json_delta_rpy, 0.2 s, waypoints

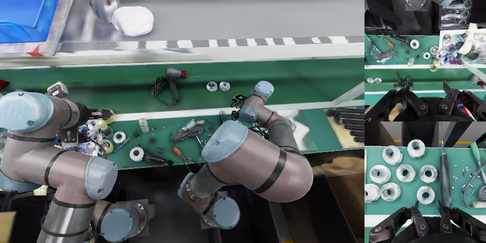R 465 -425 79, 0 1 -100, 0 100 1, 54. L 375 271 408, 44 3 -90, 0 100 3, 87. Camera 73 -3 968, 41 -8 -91, -9 -99 5

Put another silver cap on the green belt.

{"right": {"position": {"x": -13.2, "y": -4.4, "z": 1.2}, "rotation": {"roll": -0.2, "pitch": 0.0, "yaw": 0.0}}, "left": {"grip": 1.00}}
